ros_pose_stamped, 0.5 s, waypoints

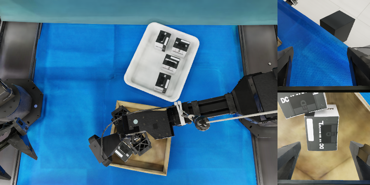R -96 25 90, 1 1 -100, 81 59 1, 65. L -198 298 246, -63 -54 -56, -65 76 -1, 70. Camera -161 6 800, 28 0 -96, 2 -100 1
right_pose: {position: {x: -0.0965, y: 0.0254, z: 0.0904}, orientation: {x: 0.452, y: 0.892, z: 0.007, w: 0.003}}
right_gripper: {position: 0.0653}
left_pose: {position: {x: -0.1978, y: 0.2976, z: 0.2459}, orientation: {x: 0.302, y: -0.829, z: 0.167, w: 0.440}}
left_gripper: {position: 0.0702}

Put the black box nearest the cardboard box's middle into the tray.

right_pose: {position: {x: -0.1018, y: 0.0228, z: 0.0513}, orientation: {x: 0.448, y: 0.894, z: -0.001, w: 0.011}}
right_gripper: {position: 0.0664}
left_pose: {position: {x: -0.1979, y: 0.2975, z: 0.2459}, orientation: {x: 0.302, y: -0.829, z: 0.167, w: 0.440}}
